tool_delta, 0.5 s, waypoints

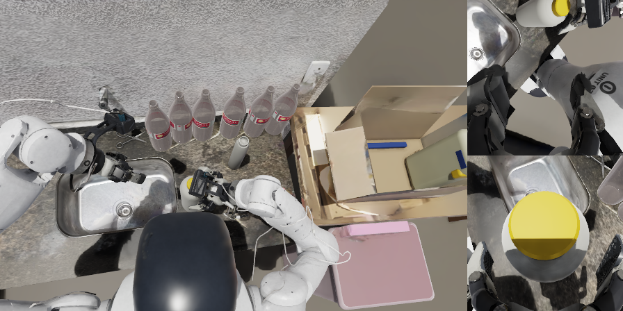R 0 973 231, -79 58 20, 24 0 97, 119. L -152 764 217, 50 86 6, 76 -41 -50, 65. Camera 1194, 12 94 33, 99 -13 0

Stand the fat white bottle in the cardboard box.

R500500500500500500446 L500500500500500500501
